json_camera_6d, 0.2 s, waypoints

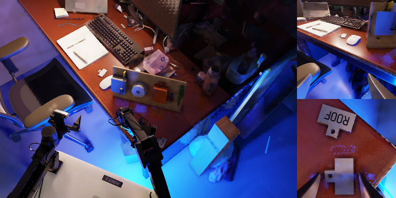R -23 209 1308, 43 54 73, -19 84 -51, 64. L -388 80 1277, 32 -69 65, 95 27 -19, 88. Camera 1244, 0 -51 -86
{"right": {"position": [-0.023, 0.209, 1.308], "rotation": [0.883, -0.082, -0.463, -0.189, 0.840, -0.508], "gripper": 0.064}, "left": {"position": [-0.388, 0.080, 1.277], "rotation": [0.044, -0.678, -0.733, 0.946, 0.265, -0.188], "gripper": 0.088}}

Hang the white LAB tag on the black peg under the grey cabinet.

{"right": {"position": [-0.023, 0.209, 1.309], "rotation": [0.881, -0.080, -0.466, -0.188, 0.845, -0.501], "gripper": 0.023}, "left": {"position": [-0.376, 0.079, 1.275], "rotation": [0.030, -0.691, -0.722, 0.929, 0.286, -0.235], "gripper": 0.072}}
